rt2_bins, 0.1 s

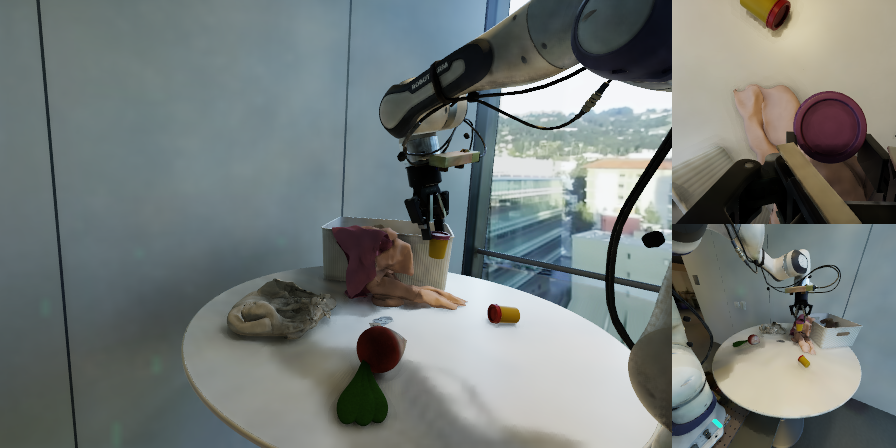R 491 -242 191, -19 -12 -98, 3 99 -13, 47. Camera 32 486 331, 73 -66 -15, -67 -74 4

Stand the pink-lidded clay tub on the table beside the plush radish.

0 122 135 123 129 129 128 237
